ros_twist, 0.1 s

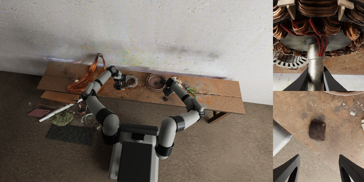R 456 -233 116, 1 1 -100, 71 -71 1, 51. L 528 199 137, 24 0 -97, -2 100 0, 16. Camera -155 10 1281, 46 3 -89, 10 -99 2

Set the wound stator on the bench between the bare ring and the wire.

right_twist: {linear: {x: 0.012, y: 0.017, z: -0.119}, angular: {x: -0.08, y: 0.03, z: -0.15}}
right_gripper: {position: 0.052}
left_twist: {linear: {x: 0.041, y: 0.180, z: -0.034}, angular: {x: 0.02, y: -0.01, z: 0.41}}
left_gripper: {position: 0.000}
